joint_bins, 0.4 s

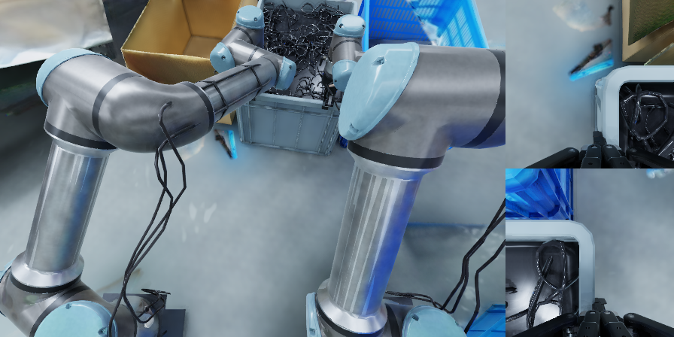R joints 84 -50 87 -127 -90 -86, 695 -246 353, -1 1 -100, -98 18 1, 0. L joints 59 -37 63 -116 -90 69, 743 13 351, 0 0 -100, 98 -18 -1, 0. Camera 52 -19 1126, 45 3 -89, 1 -100 -3

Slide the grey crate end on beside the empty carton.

128 131 122 131 128 128 0 129 132 120 132 128 129 0
